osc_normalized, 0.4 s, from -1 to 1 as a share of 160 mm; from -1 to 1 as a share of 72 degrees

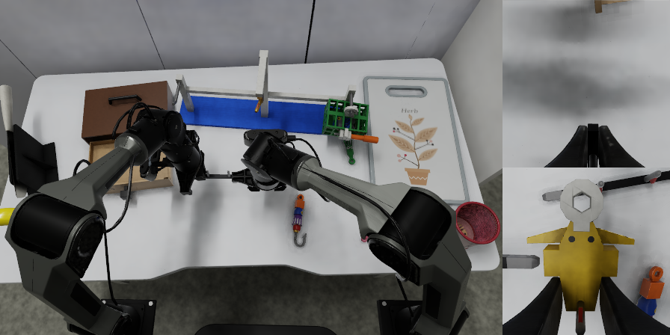R 294 -6 85, 19 2 -98, 2 -100 -1, 26. L 316 149 85, -1 -17 -99, 100 -1 -1, 8. Camera 3 -5 844, 40 4 -92, 0 -100 -4

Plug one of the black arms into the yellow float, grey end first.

[0.004, -0.001, 0.012, 0.001, -0.005, 0.000, 1.00, 0.002, -0.068, -0.004, 0.000, 0.000, 0.000, 1.00]
